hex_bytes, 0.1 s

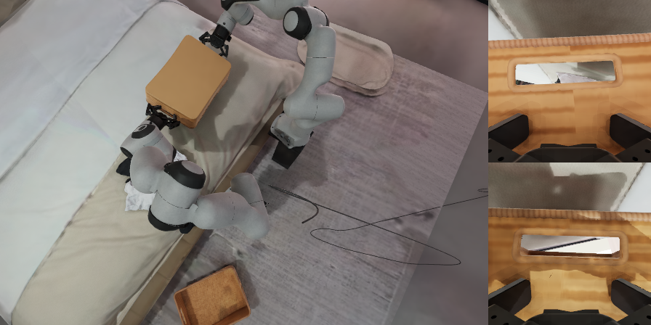R -370 1099 558, 33 45 83, -86 -23 46, 85. L -189 1120 882, -53 37 -76, 85 23 -47, 85. Camera 1735, 0 97 25, 100 0 0

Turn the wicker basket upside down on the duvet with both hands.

8B37E786785C84876100E8B58168527A28468A4003
